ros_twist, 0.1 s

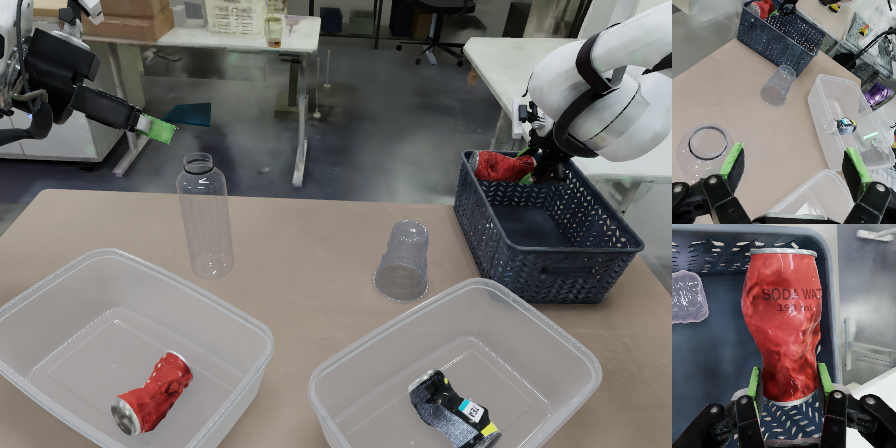R 701 -387 125, 52 17 -84, 85 -5 52, 50. L 452 201 291, 8 -89 -44, -84 -30 45, 83. Camera -83 20 573, 79 -5 -61, -1 -100 6

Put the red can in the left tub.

right_twist: {linear: {x: 0.008, y: 0.008, z: 0.162}, angular: {x: 0.15, y: 0.22, z: -0.20}}
right_gripper: {position: 0.010}
left_twist: {linear: {x: -0.009, y: -0.068, z: 0.039}, angular: {x: 0.04, y: 0.26, z: 0.12}}
left_gripper: {position: 0.084}
